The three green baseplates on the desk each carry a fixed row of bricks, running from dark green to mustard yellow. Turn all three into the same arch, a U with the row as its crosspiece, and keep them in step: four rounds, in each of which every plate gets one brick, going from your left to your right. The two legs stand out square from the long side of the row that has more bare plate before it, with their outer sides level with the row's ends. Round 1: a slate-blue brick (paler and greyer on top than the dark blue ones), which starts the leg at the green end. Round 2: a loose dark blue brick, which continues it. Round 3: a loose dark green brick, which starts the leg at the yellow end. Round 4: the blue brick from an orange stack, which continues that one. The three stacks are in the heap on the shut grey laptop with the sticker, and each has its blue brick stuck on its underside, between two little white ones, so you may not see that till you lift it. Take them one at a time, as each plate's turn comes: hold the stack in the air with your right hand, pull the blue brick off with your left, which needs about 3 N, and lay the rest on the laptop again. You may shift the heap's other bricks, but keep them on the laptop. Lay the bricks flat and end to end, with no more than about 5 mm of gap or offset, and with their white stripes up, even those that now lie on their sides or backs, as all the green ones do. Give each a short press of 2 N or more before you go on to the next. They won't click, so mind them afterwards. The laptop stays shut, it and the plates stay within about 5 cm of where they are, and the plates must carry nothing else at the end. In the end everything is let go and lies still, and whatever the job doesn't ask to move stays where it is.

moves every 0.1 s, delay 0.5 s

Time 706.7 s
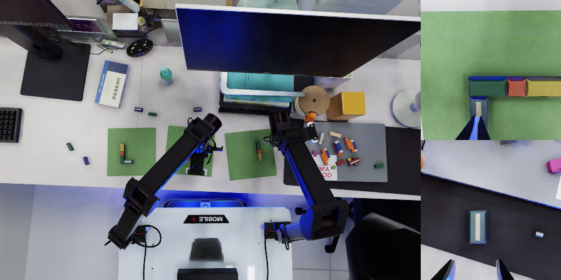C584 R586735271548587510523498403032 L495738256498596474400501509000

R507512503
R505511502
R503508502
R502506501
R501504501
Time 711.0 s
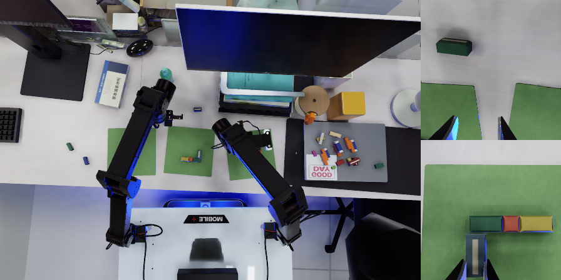C584 R547736266550586505512499401014 L455728288484599495598517511032

L471505520513453505500
L470507520513453505500
L473510515510462505500
L479512511508470504500
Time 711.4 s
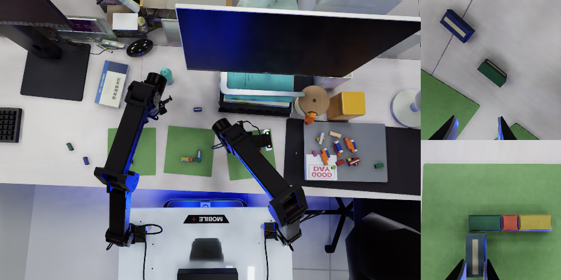C584 R547736266550586505511499401014 L448728294481598497574516565032

L487509507505483504500
L493505505503493503500
L494503503501498503500
L495502503501500503500
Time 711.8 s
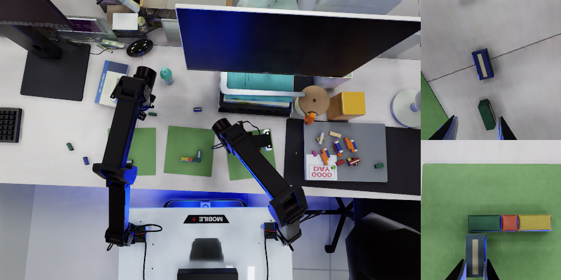C584 R547736266550586505511499401014 L439730300478598500529507596032

L494502503501500503500
L494502502501500503500
L496501502
L497499502
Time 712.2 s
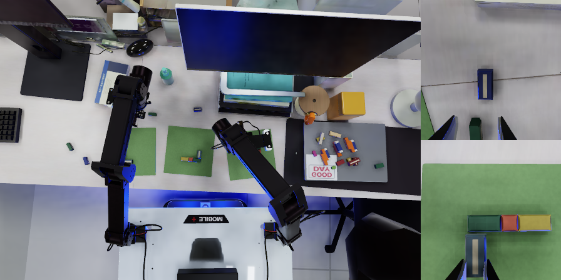C584 R547736266550586505511499401014 L437732301477597499515504599032

L498497501
L499498501
hold
hold
